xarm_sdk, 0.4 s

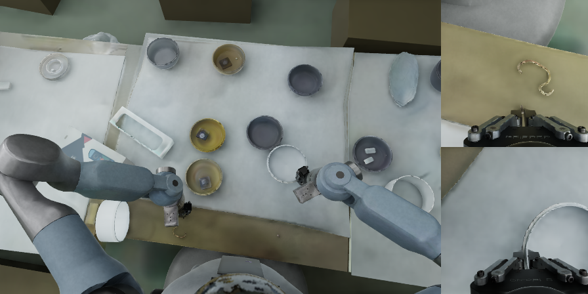R 377 -179 84, 21 14 -97, 79 56 25, 8. L 214 216 6, -17 -3 -98, -20 98 0, 6. Camera 142 13 1132, 30 8 -95, 11 -99 -5
right.set_servo_cartesian([376.8, -179.3, 84.1, 165.3, 0.2, 125.6])
right.set_gripper_position(66)
left.set_servo_cartesian([214.3, 216.4, 5.9, 179.7, -10.0, -168.3])
left.set_gripper_position(46)

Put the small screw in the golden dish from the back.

right.set_servo_cartesian([333.5, -203.5, 55.8, 165.2, 0.1, 126.0])
right.set_gripper_position(0)
left.set_servo_cartesian([213.8, 215.9, 5.8, 179.8, -10.1, -168.0])
left.set_gripper_position(0)
